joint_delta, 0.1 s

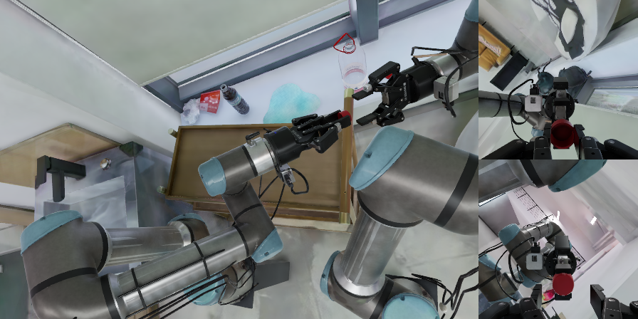R joints 66 -57 76 0 -58 -65, 435 -149 635, -52 81 28, 61 12 78, 58. L joints 35 -100 134 -197 -93 -34, 409 -111 649, 52 -81 -28, 60 58 -55, 30. Camera 139 -187 1347, 23 39 -89, 11 -92 -37

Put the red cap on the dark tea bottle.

R505486515495505498493 L500500500500500500470
